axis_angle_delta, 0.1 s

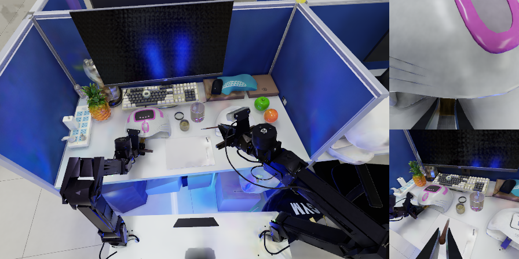R 298 -83 318, 77 56 -30, 54 -83 -16, 6. L 413 271 26, 79 -15 -60, -18 -98 0, 17. Camera -103 26 886, 57 -2 -82, -3 -100 0

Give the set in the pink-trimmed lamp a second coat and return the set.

right position: 0.0 0.0 0.0; rotation: 0.96 -0.25 0.10 0.1; gripper: 0.0
left position: 0.1 -0.1 0.2; rotation: -0.35 -0.93 0.10 0.7; gripper: 0.0
